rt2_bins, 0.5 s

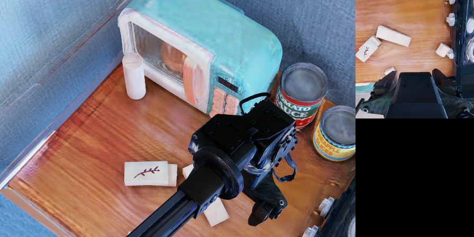R 319 -31 162, -12 2 -99, -9 -100 -1, 51. Camera 102 -104 778, 37 27 -89, 59 -81 0

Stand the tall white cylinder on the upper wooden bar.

0 138 174 126 127 108 134 0
